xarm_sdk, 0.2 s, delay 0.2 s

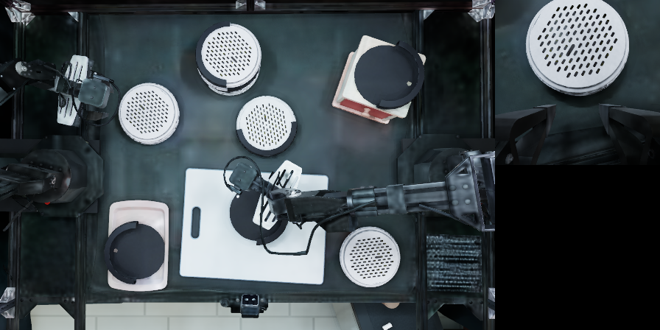R -31 -52 46, 11 15 -98, -87 49 -2, 19. L 179 345 59, -9 -39 -91, -97 23 0, 49. Camera 2 -5 867, 3 1 -100, 0 -100 -1
right.set_servo_cartesian([-31.1, -51.8, 46.1, -179.0, 10.7, -119.4])
right.set_gripper_position(267)
left.set_servo_cartesian([179.0, 344.7, 59.1, -179.8, -23.8, -103.2])
left.set_gripper_position(684)

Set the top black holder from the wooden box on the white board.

right.set_servo_cartesian([-44.9, -35.5, 48.9, -179.8, 12.0, -119.0])
right.set_gripper_position(0)
left.set_servo_cartesian([179.0, 344.5, 59.1, -179.8, -23.9, -103.3])
left.set_gripper_position(692)
